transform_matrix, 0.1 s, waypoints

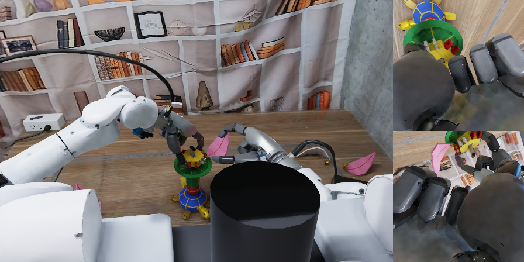R 414 -51 293, 36 77 -53, -93 34 -14, 66, tips -40 -135 230, -38 -213 230, -7 -148 128, 12 -151 122, 32 -151 116. L 504 23 197, -6 -2 -100, 87 -49 -4, 59, tips -48 136 234, -50 208 233, -12 147 136, 10 150 133, 29 151 125. Camera -204 71 813, 80 -8 -59, -10 -99 0
right matrix: -0.076 -0.928 0.365 0.414 -0.543 0.345 0.765 -0.051 -0.836 -0.140 -0.530 0.293; gripper: 0.066; thumb: -0.040 -0.135 0.230; index: -0.038 -0.213 0.230; middle: -0.007 -0.148 0.128; ring: 0.012 -0.151 0.122; little: 0.032 -0.151 0.116
left matrix: 0.493 0.868 -0.057 0.504 0.869 -0.495 -0.021 0.023 -0.047 -0.039 -0.998 0.197; gripper: 0.059; thumb: -0.048 0.136 0.234; index: -0.050 0.208 0.233; middle: -0.012 0.147 0.136; ring: 0.010 0.150 0.133; little: 0.029 0.151 0.125

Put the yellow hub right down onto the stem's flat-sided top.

right matrix: -0.075 -0.928 0.365 0.415 -0.544 0.345 0.765 -0.051 -0.836 -0.141 -0.530 0.293; thumb: -0.040 -0.137 0.230
left matrix: 0.494 0.867 -0.062 0.505 0.868 -0.496 -0.018 0.023 -0.047 -0.045 -0.998 0.211; gripper: 0.083; thumb: -0.053 0.125 0.234; index: -0.054 0.217 0.232; ring: 0.010 0.149 0.133
